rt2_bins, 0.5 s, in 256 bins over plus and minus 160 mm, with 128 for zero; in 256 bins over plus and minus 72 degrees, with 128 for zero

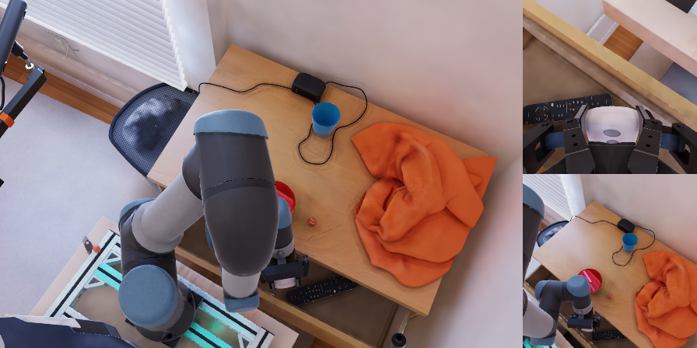R 208 -224 -49, -29 -29 -91, -59 80 -7, 53. Camera -46 -288 1323, 34 18 -93, 47 -89 0

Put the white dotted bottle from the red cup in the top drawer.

0 131 136 106 134 117 123 218
